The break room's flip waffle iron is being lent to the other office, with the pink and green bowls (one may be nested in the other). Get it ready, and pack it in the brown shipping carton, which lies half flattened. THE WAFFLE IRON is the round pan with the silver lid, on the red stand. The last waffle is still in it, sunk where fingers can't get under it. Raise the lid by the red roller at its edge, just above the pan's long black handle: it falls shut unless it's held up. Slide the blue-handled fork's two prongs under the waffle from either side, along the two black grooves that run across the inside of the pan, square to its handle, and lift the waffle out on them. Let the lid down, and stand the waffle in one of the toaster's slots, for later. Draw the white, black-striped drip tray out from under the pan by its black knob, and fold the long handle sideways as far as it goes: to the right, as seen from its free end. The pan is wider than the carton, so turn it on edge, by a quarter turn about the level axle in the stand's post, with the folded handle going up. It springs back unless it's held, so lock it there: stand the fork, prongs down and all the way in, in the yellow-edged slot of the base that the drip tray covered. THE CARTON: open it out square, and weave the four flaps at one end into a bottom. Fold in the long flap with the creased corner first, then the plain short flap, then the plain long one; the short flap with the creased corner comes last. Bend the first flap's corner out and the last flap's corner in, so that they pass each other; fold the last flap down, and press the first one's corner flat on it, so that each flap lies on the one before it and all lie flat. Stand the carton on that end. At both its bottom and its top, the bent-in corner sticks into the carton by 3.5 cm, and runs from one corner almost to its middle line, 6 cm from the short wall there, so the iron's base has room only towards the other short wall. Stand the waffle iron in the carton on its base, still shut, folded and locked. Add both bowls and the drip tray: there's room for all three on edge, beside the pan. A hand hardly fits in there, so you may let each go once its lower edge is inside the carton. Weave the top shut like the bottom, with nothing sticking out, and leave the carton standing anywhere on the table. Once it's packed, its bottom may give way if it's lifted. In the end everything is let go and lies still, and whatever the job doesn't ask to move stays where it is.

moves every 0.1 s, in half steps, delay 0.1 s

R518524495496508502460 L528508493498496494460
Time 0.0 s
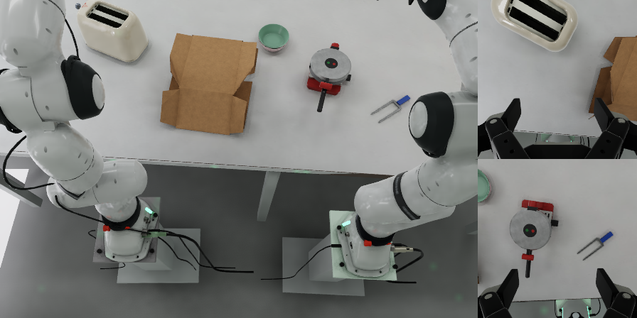C566 R610692456496600505599504486088e612651338 L398697468501600503600499506087e408654350

R536546490492516504460 L557518487497492488460
R549568485488522507460 L583526480495488482460
R542558490490520506476 L573522478495490484465
R540562492492520508493 L575522474495488484481
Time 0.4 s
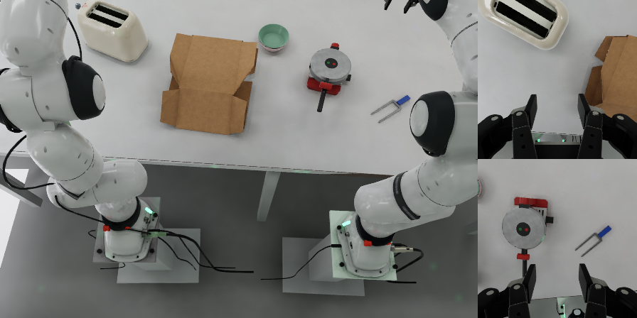C566 R614697455496600501598504480049e613651338 L404700468506600501599494508048e409654350

R540564494492524508500 L581520470497488484489
R546572492493526510500 L590522465497486480500
R534558496494522508500 L573518470499488486500
R536560496495522510500 L573520470499486486500
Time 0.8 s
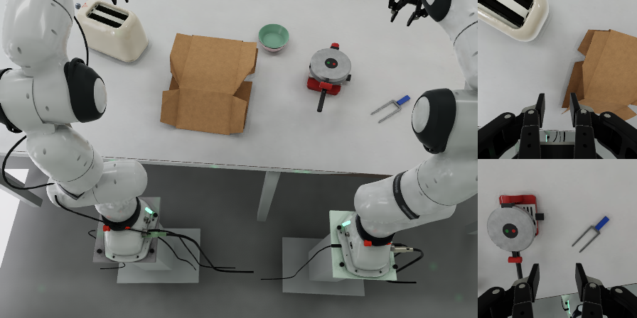C566 R621707452494600495595504470045e614651338 L416703466514599498598487513033e410654349

R538562496493524510500 L577520470499486484500
R546570494493526510500 L588524467497484480500
R536556498494522508500 L571518472499488484500
R538560498494522508500 L573520472499486484500
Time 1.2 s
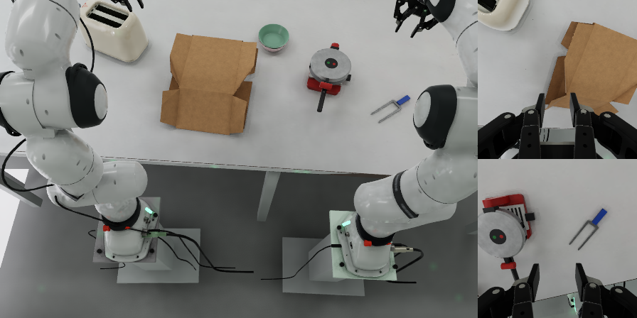C566 R628716450490599490591505459045e615652340 L427706463522598496596479519033e411653347

R538564496494524508500 L579520472499486484500
R544572494493526510500 L589524469499484480500
R536558496494522508500 L571518472499486486500
R538560498494522508500 L571520470499486484500
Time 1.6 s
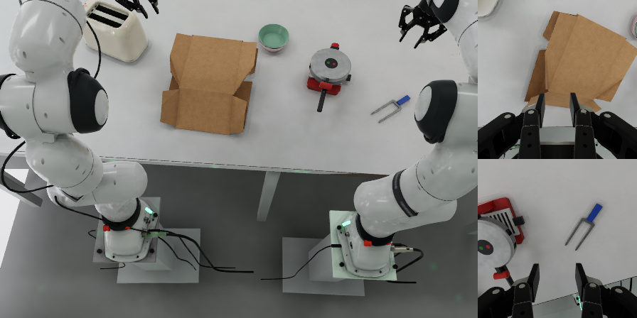C566 R635725448486598487586505450045e616652342 L438710460530595496593472524033e412653344

R540562498494524508500 L577520470497484484500
R546570496493528510500 L586522468497484480500
R536558498494522508500 L569518472499486486500
R540562498494524508500 L571520472499486484500
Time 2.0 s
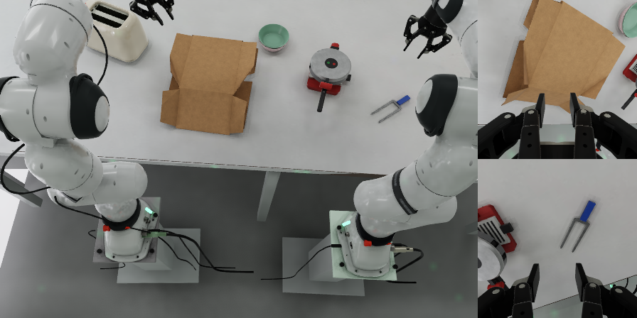C566 R641734447482597483580505441045e618653346 L449713457537593495589466530033e413652342

R540564500492524508500 L575518470499484484500
R546572498492528508500 L586522468497482480500
R536558500494522508500 L567516473497486486500
R540562500494522508500 L569518471497486486500
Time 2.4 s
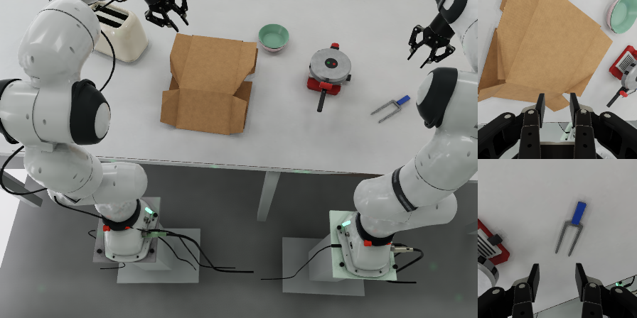C566 R648743445477595480573504432045e620655350 L460717455545589495584459535033e413652339

R542564500492524508500 L573518472497484484500
R548572498492528508500 L585520470497482480500
R538558500494522506500 L567516473499486484500
R534558500494520506500 L567518471499486484500
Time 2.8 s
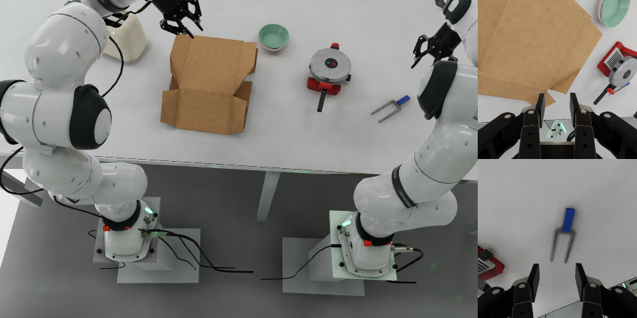C566 R654752443472593477566502425045e622657355 L471720452552585495579454541033e414652338

R528560501496520504500 L571516472497484484500
R528564501496522504500 L583520470497482482500
R522550503498518504500 L565516473497486486500
R512550501498514504500 L567516473497486486500
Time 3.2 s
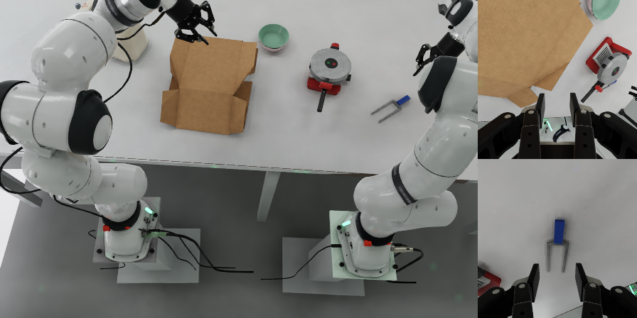C566 R659761441468592476559500419045e625659359 L483724450559580496573448545033e415652337

R502550500500510504500 L569516472497484484500
R494552498502510504500 L581518472497482480500
R494542498502508502500 L561514475497484486500
R490542497502506502500 L563518473497484486500
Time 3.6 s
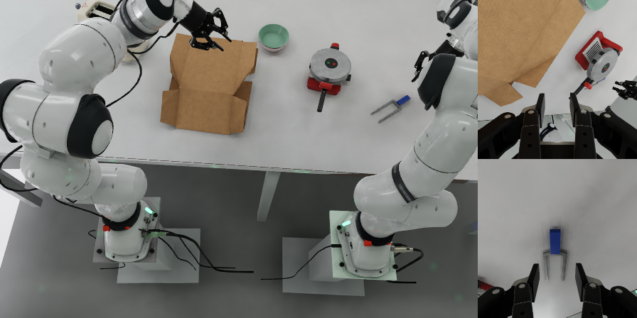C566 R660768440466591475556498417045e626661362 L494727447566575498566444550033e416652336

R486542497504506502500 L567516475495484484500
R482546497504504502500 L579520474495484482500
R482538499 L561518479497486486500
R484526503 L565522481497486486500
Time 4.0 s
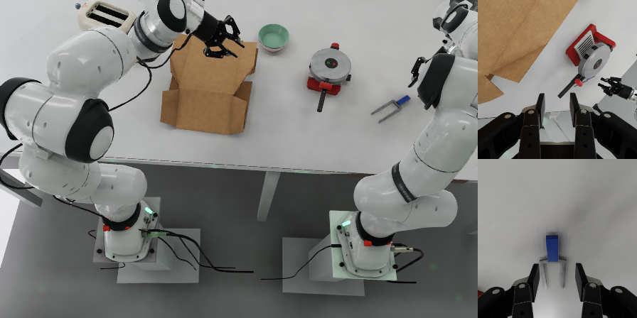C566 R659773438466591475555498417045e626661363 L504730443572570500558440555033e417652335

R488514509 L571526484495486484500
R493506510506502502500 L581530484495486482500
R495504510506502502500 L566528489497490486500
R495504510506502502500 L566532491497492486500
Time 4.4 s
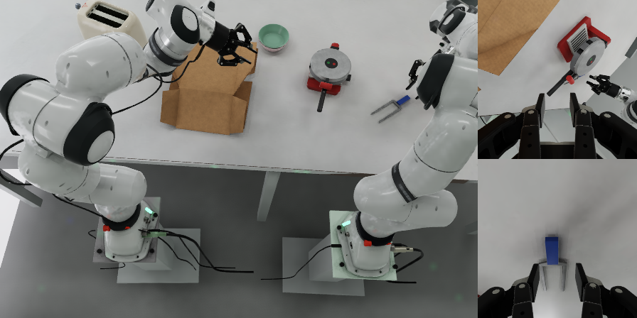C566 R658775438466591475555498417045e625661363 L515733440577564503550438560033e418653336

R494504508 L570532492497490486500
R492504508 L582536490497488484500
R494504506 L566530493499492488500
R494504504 L568534493499492488500
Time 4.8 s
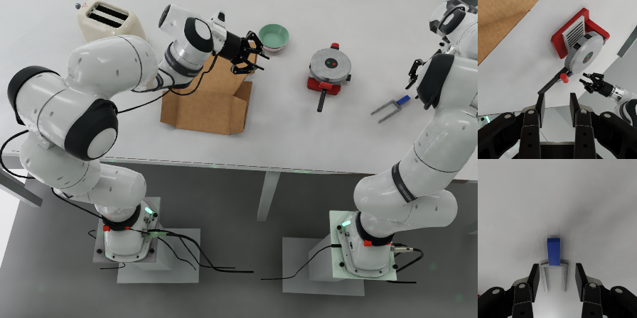C566 R658775438466591476555499416045e625661363 L525737438581559506542436564033e420653340

R494502504 L572534496499490486500
R494502504 L584536498499490484500
R494502504 L570528498499492488500
R494502504 L574532500497492488500
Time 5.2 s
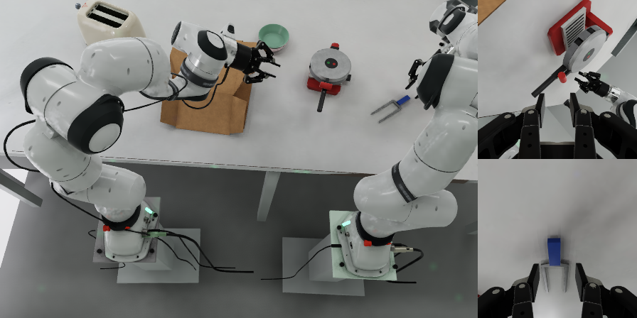C566 R658775438466591476555499416045e625661363 L535743435584554508536435567033e422654345

R496502504 L578532504497490486500
R496502502 L588536504499490484500
L572530504499492488500
L574534506499492490500
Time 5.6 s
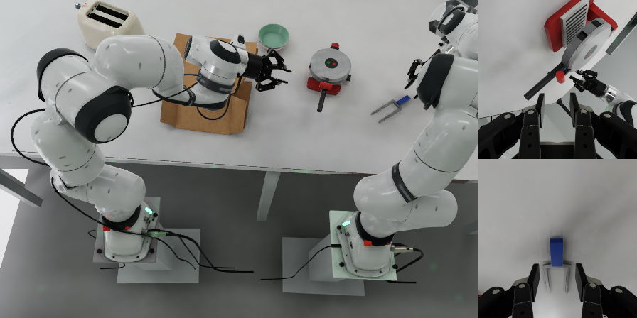C566 R657776439465591477555499416045e625661363 L545748433587548511529434569033e426656353

L579534510499492490500
L575532510499492490500
L577532510500494492500
L569530515500494496500
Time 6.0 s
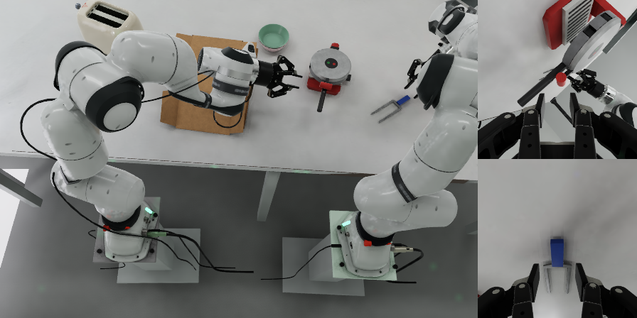C566 R657776439465591477554500416045e625661363 L554753432589544512523433571033e430660361

L563524517
L549516516
L541512516
L535510514
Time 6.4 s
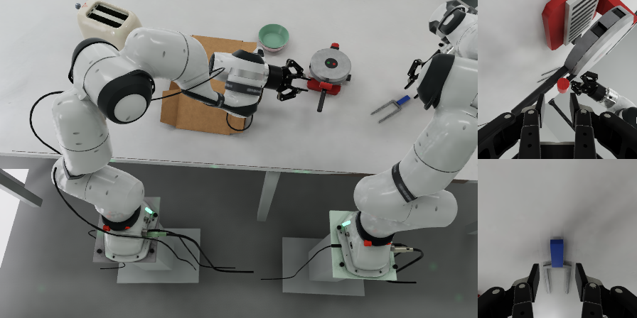C566 R657776439465591478554500416045e626661363 L562757433589543513522433571033e434664367

R498496498 L531510514
L531510512
L529510513
L529508513
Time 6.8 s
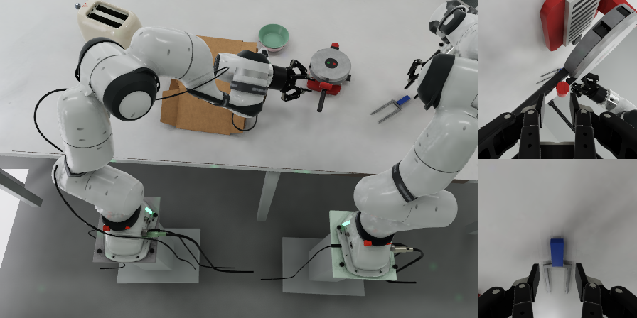C566 R657776439465591478555501416045e626661362 L565758434589543513522433571033e436666370

L527508513
L523506513
L517504511
L512502509
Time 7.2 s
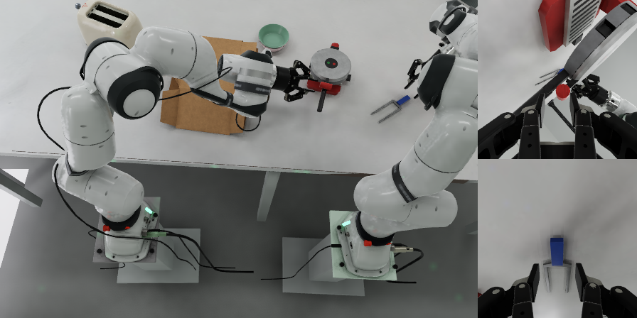C566 R657775439465591478555501416045e626661362 L568759434589543513522434571033e438667372

L508502510
L508500510
L506500508
L506500508
L506500508
L506500508
L506500508
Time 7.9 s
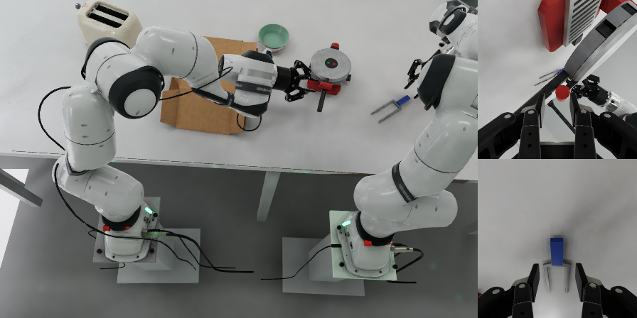C566 R657775439465591478555501416045e626661362 L568759434589543513521433571033e438668372

L506500508
L506502506
L504502506
L500502504
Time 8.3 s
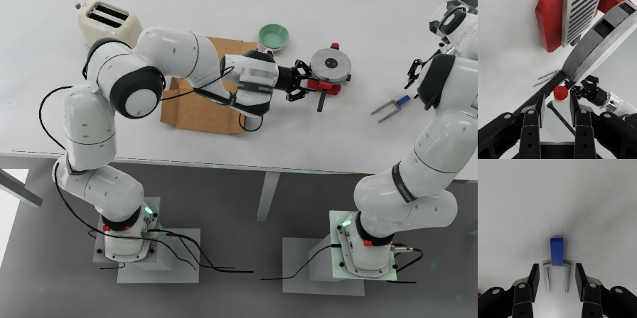C566 R657775439465591478555501416045e626661362 L569759435589543514521433571033e439668372

L500500504
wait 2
R496514498498500500500 L510504509500500498500
R490526495496500500500 L519508515
R490526497 L519508515
R488528497 L525512513
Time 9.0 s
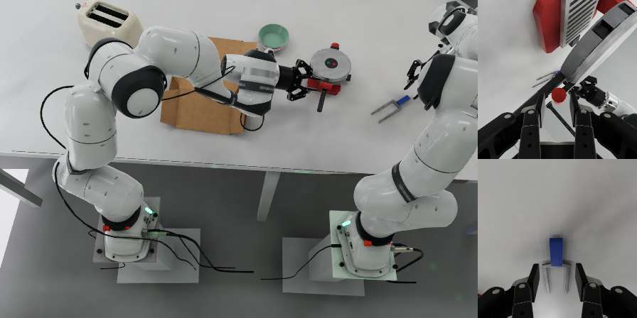C566 R656777438465591477555500416045e625661362 L570760436589543515520433571033e440669373

R490528499 L527514511
R494524502 L520510507
R494526502 L514506505
R492526502 L506502504
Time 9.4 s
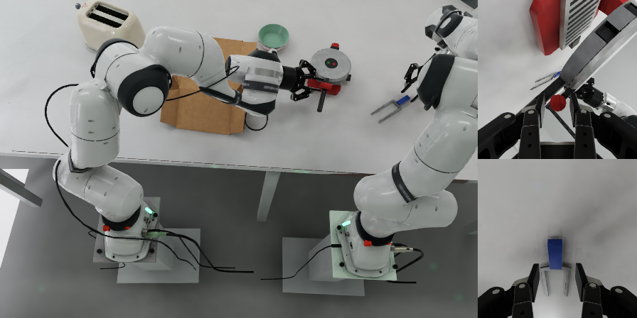C566 R655779437465591477555500416045e625661362 L573761437589542514520433571033e442672376

R492526502 L502500504
R490528503
R490528504
R490530504
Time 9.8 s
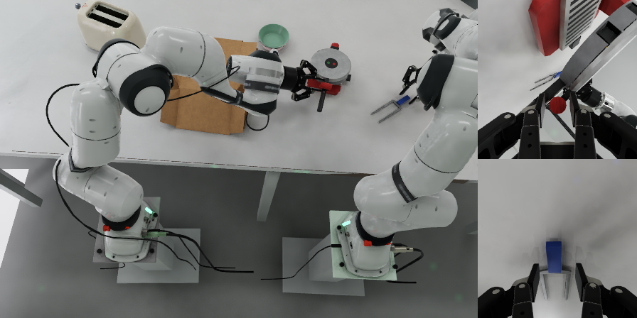C566 R654781436465591477555500416045e625661362 L574762437589542514520433571033e442672376

R494524506
R496520506
R498516508
R499514510
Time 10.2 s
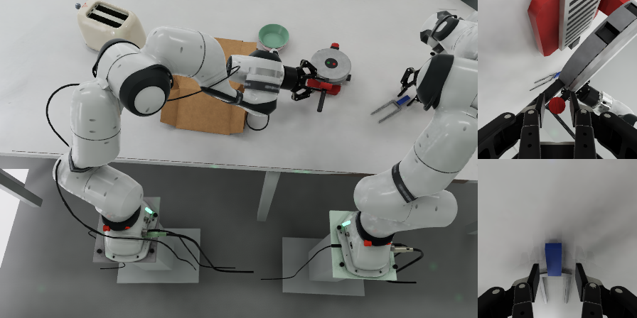C566 R653783435465591477555500416045e625661362 L574762437589542515520433571033e442672376

R499514510
R499514510
R500512508
R502510508
R504506508
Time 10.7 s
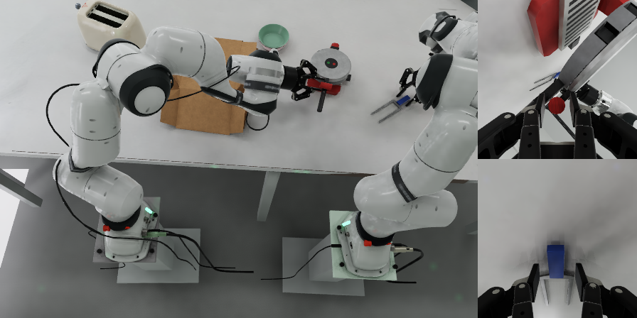C566 R653784436465591477555500416045e625662363 L574762437589542515520433571033e442672376

R506500508
R506498508
R506496508
R506496508
R506498506
R504498506
R504498506
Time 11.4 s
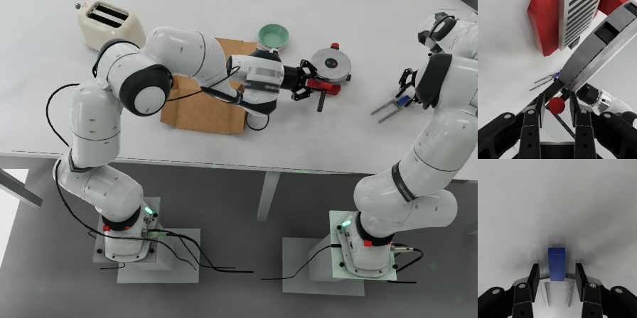C566 R653785436465591477555500416045e625662364 L574762437589542515520433571033e442672376

R504498504
R504498504
R504500504
R504500504
R504500504
R504498504
R504498502
R504498502
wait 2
R502498500498500502460 L500500500500500498466
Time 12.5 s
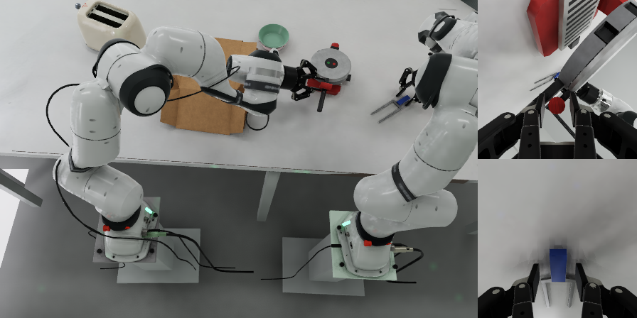C566 R653785437465591477555500416045e625662364 L574762437589542515520433571033e442672376

R502498500498500502460 L500500500500500498466
R502498500498500502460 L500500500500500498468
R502498498498500500474 L500498500500500498479
R502498498498500500483 L500498500500500498479
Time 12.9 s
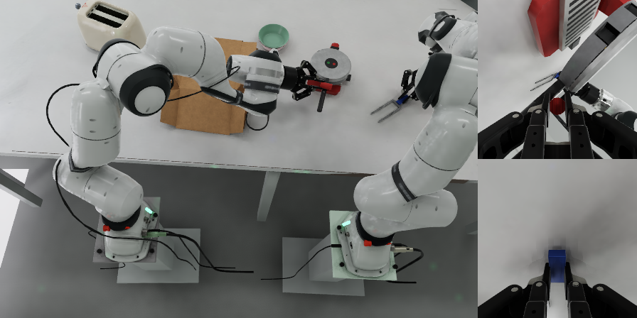C566 R653785437465591477554500416018e625662364 L574762437589542514520433571021e442672376

R502498496498500500483 L500498500500500498479
R502498496498500500483
R502498496
R502498496
R500498496
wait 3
R500472498 L500470502
R500446498 L500444504
R500420500500504500490 L502418508
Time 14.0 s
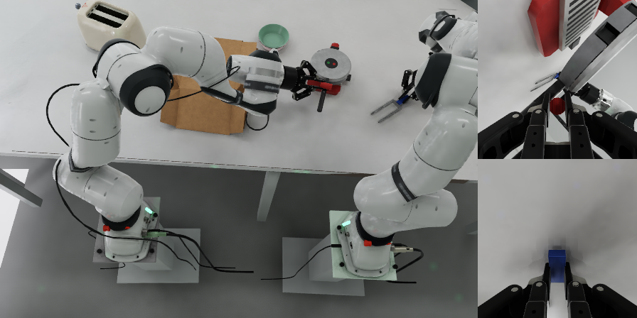C566 R653784437464590476554499416018e625662364 L574762438589542514520433571021e442672376

R498402498500508500490 L503396514
R492402496500526498490 L505386522
R486406495500540498490 L505388528
R480424495502550498490 L508396536
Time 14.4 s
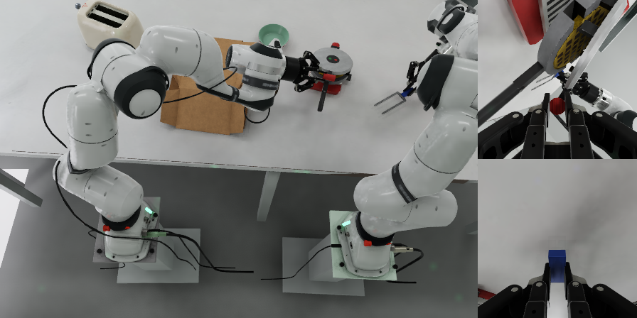C566 R654773439463590478549499413018e625660361 L575750440590541514520432571021e440669373

R474438495502556500490 L510406540
R470452492502558502490 L512414545
R470458492502558500490 L515418551
R472462493502558500490 L517422557
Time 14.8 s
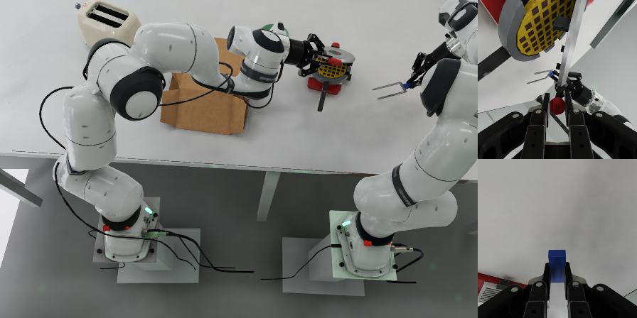C566 R652765440458590487525498403018e624657355 L576738445590541513520432571021e439668371

R472462493504560498490 L519426563
R470460496504560498490 L522432571
R466460496504560498490 L526438577
R450464499504554498490 L528442583
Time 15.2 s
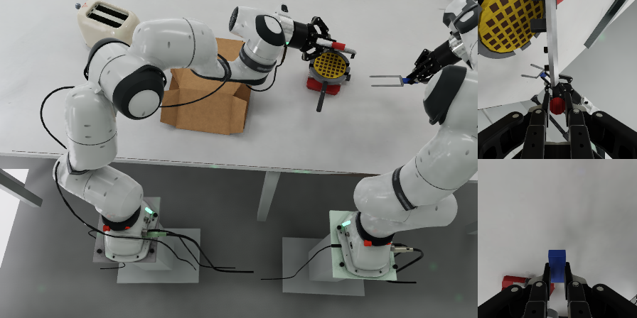C566 R649760442456590499497497400018e623654347 L578728453590542513521433571021e440669373

R438472501506548498490 L530448585
R444480499506534498490 L525460567
R442490497506520498490 L518474547
R446496497504512498490 L513482527
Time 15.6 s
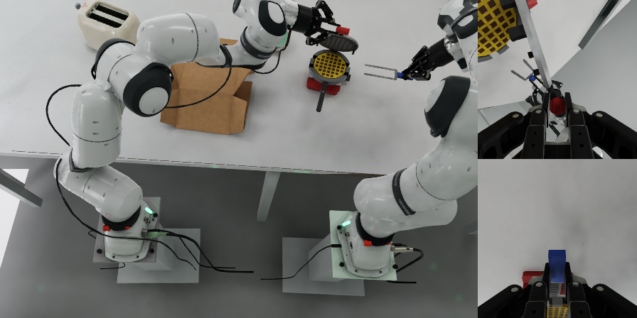C566 R643757444458590508476497403018e621652340 L580723463590542513521433571021e443672376

R450500501504508498490 L511488515
R462498500504508498490 L510490509
R466498500504506498490 L508490508
R470496498506506498490 L508490508
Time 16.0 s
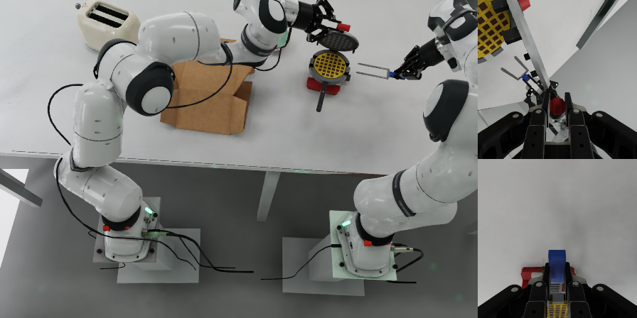C566 R637758445458590508475497403018e620652339 L581722465590541514521432570021e443674377

R472494497506506498490 L508490508
R472494497506506498490 L508490508
R472494495504506496490 L508490508
R470494496504506496490 L508490508
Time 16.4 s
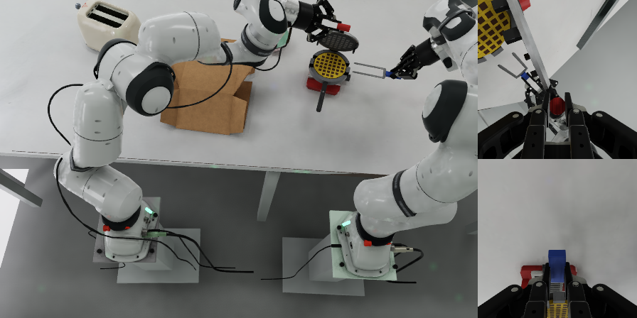C566 R634758446458590508474497403018e619652339 L581722465590542513521432571021e443674377

R472494495504506496490 L506492508
R480492493506506498490 L506492506
R486492491506506498490 L504494504
R492490490506506498490 L504494500
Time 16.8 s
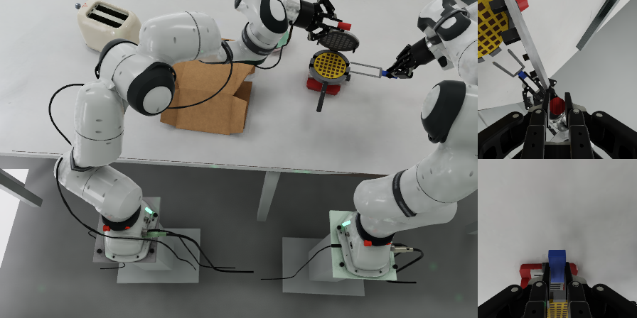C566 R632759447458591508474497403018e619652339 L582722466590542514521433571021e444674378

R491490488506506498490 L504494500
R492488490506506498490 L504494498
R491490488506506498490 L504494498
R491490488506506498490 L504494498
R491490488506506498490 L504494498
R492490490504504498490 L504494498
R492490490504504498490 L504494498
R492490490504504498490 L502494498
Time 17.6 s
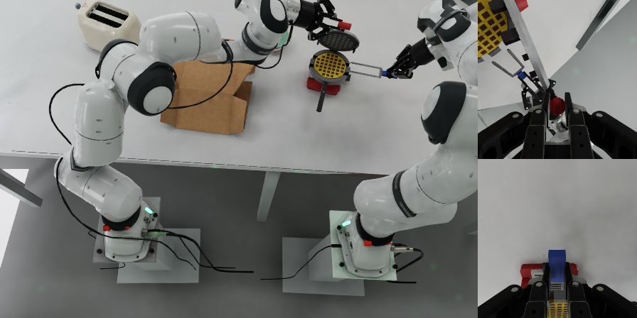C566 R631759446459591509474497404018e619652338 L582722466590542514520433571021e444674378

R494492490 L502496498
R494494492 L502496498
R494494492 L502496498
R494494492 L502496498
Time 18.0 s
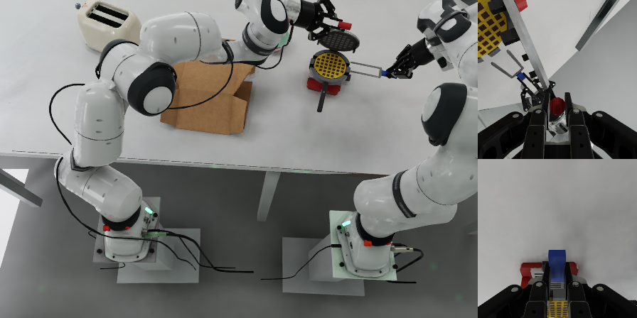C566 R631758446459591510473498404018e618651337 L582721466590542514520433571021e444674377

R496494492 L502496498
R496494492 L502496498
R496494492 L502496498
R496494492 L500496498
R496494492 L500496498
R496494492 L500496498
R498496492 L500496500
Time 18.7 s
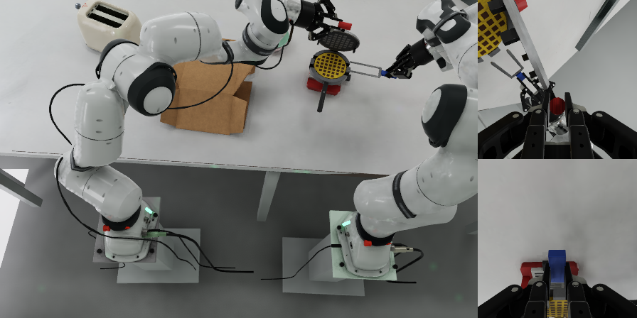C566 R630758446459591511472499404018e618651336 L582721466590542515520433571021e444674377

R502498494 L500496500
R504500498 L500496500
R506502500 L500496500
R506504502 L500496500
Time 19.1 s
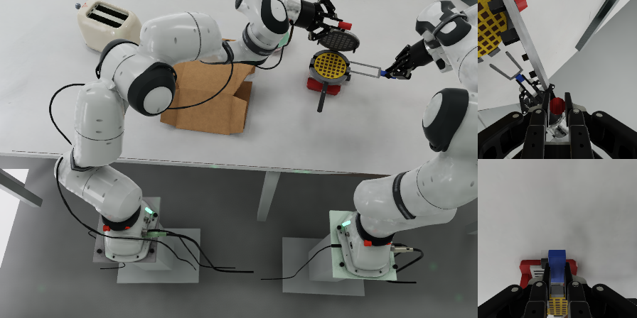C566 R630757445459591512472500404018e618651334 L582721466590542515520433571021e444674377

R506504502 L500496500
R506504502 L500496500
R506510504 L500496500
R508518504
R508524504
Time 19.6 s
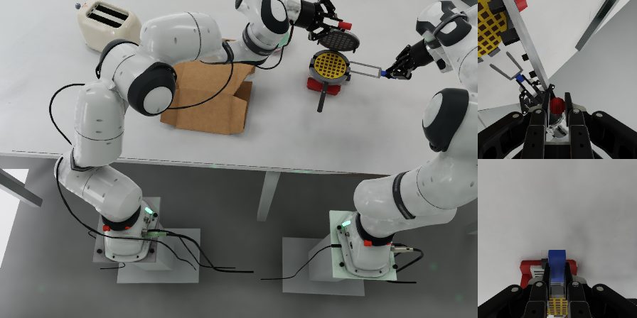C566 R630757445459591512471500404018e618651334 L582721466590542515520433571021e444674377

R508530506
R506534508
R504536510
R504536510
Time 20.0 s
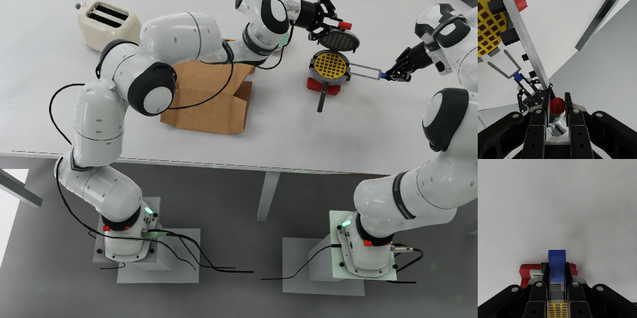C566 R631759444460591512470500404018e618651334 L582721466590542515520433571021e444674377

R503536512
R503532512
R501530512
R501530512
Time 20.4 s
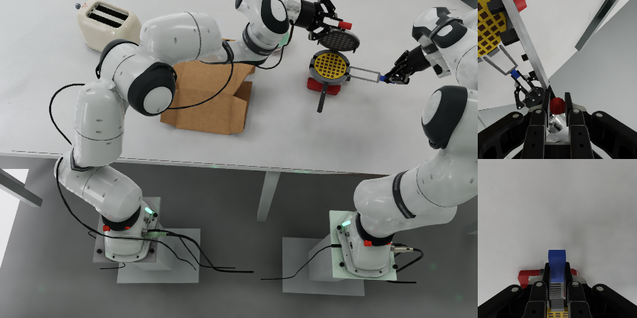C566 R631763444461591511470499405018e618651336 L582721466590542515520433571021e444674377

R501528512
R501524514
R501518514
R501514514
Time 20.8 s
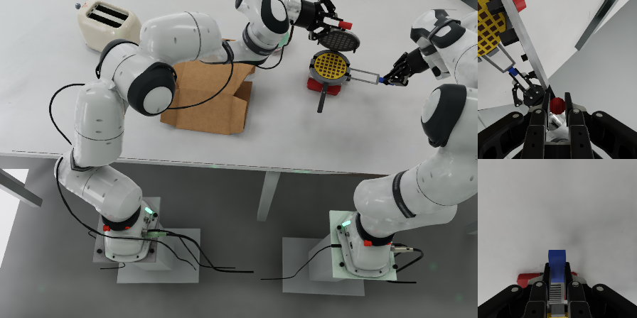C566 R631765444461591511470499405018e618651337 L582721466590542515520433571021e444674377

R501514514
R501514512
R501514512
R503514512
R503512512
